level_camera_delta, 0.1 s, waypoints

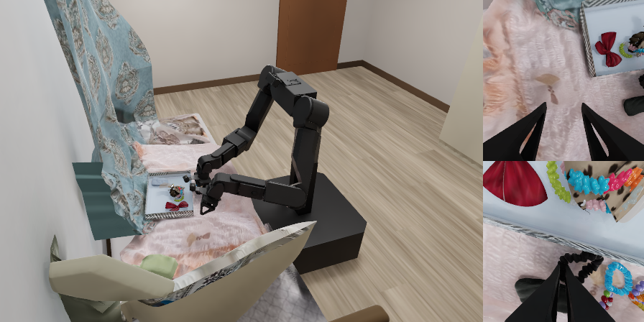R -209 1195 1466, -17 98 -9, -42 2 91, 8. L -169 1084 1212, -47 88 1, 3 0 100, 55. Base. Camera 1220, 0 56 83, 100 0 0

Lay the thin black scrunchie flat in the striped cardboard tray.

R495455500500499504495 L500500501501500500501 B500500500
